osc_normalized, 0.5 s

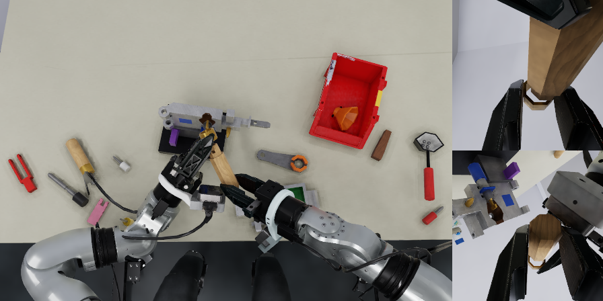R 255 -5 174, 42 79 -45, -67 60 44, 24. L 318 35 215, 73 -52 44, 52 1 -85, 24. Camera 137 -6 823, 26 2 -97, 8 -100 0

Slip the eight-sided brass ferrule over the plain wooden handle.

[0.150, 0.061, -0.003, 0.380, -0.357, 0.083, 0.75, 0.051, 0.016, 0.142, 0.356, -0.369, 0.118, 0.77]
